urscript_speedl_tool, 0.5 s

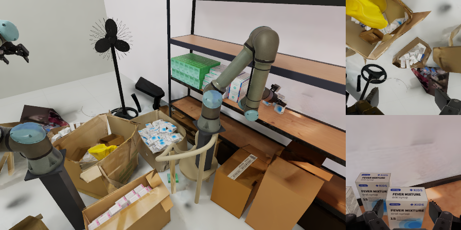R 767 652 1091, 82 50 29, 33 0 -94, 74. L -833 312 950, -14 88 46, -95 2 -32, 87. Camera 1399, 0 57 82, 100 0 0

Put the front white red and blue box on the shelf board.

speedl(in_tool([0.003, 0.000, -0.056, 0.00, 0.00, 0.00]), a=5) # right
rq_move(40) # right
speedl(in_tool([0.000, 0.000, 0.000, 0.00, 0.00, 0.00]), a=5) # left
rq_move(2) # left
